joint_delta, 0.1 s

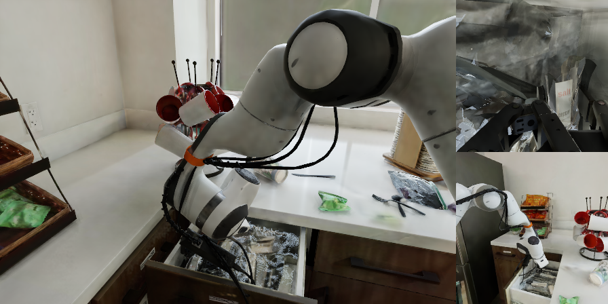R joints -6 40 12 -117 73 174 -16, 617 27 -131, 35 24 -90, 74 52 43, 38. Camera 83 363 467, 70 -61 -37, -65 -76 1

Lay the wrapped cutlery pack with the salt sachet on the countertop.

R501495496495491492511462
